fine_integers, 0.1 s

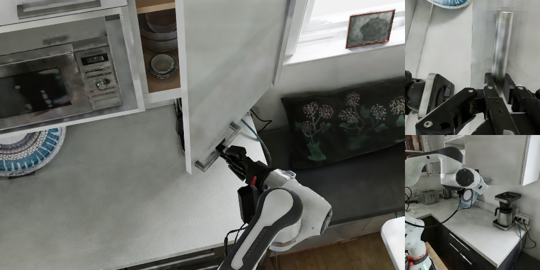R 438 -210 536, 81 56 -19, 14 13 98, 16. Camera -223 -19 1735, 51 -11 -85, -20 -98 0
43786,-21006,53633,9277,18233,14899,1610

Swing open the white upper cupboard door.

40132,-25000,53649,8452,18986,15166,23
